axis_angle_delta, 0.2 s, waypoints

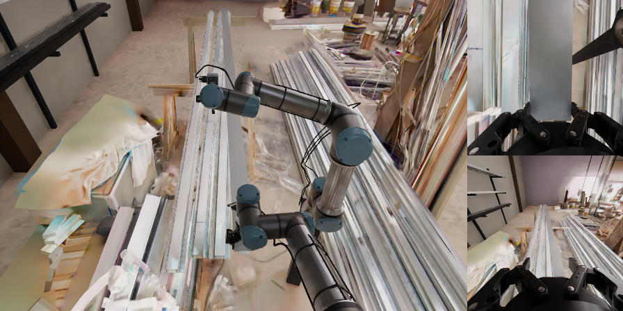R 533 -382 1327, 25 -81 -53, -96 -29 1, 87. L 285 19 939, -1 2 -100, -95 -32 1, 86. Camera 182 578 1912, 20 -72 -66, -96 -28 1

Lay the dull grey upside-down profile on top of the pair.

right position: 0.0 0.0 0.0; rotation: -0.89 0.26 -0.37 0.2
left position: 0.2 0.0 1.8; rotation: 0.78 0.62 -0.07 0.5; gripper: 7.0
